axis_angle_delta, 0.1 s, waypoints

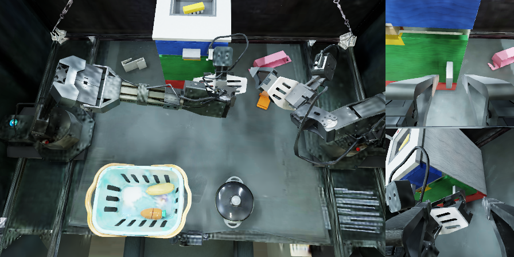R 92 -160 260, 82 41 -41, 2 -73 -69, 64. L 167 -57 143, 81 -1 -58, 1 -100 3, 31. Camera -244 3 777, 34 2 -94, 3 -100 -1

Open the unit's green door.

right position: 0.0 0.0 0.0; rotation: -0.94 -0.22 0.24 0.5; gripper: 6.4
left position: 1.3 0.2 -1.0; rotation: 0.48 0.11 0.87 0.9; gripper: 3.2
